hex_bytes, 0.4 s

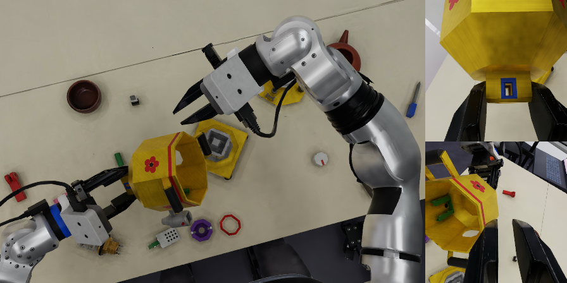R -37 561 160, -79 44 -42, -57 -32 75, 13. L -120 664 86, 82 21 53, 34 56 -76, 32. Camera 833, 0 98 21, 100 0 0

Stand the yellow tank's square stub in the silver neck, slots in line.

8028017FF7FC7FC7FDD5785882D81492F894564FE6
